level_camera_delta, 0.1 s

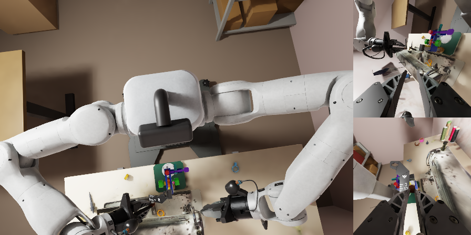R -97 787 -200, 69 70 19, 7 21 -98, 14. L 92 717 -200, -80 55 -25, 51 83 22, 29. Camera 1047, 0 99 16, 100 0 0

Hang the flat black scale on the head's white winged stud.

R553484484499498498486 L500500500500500500499
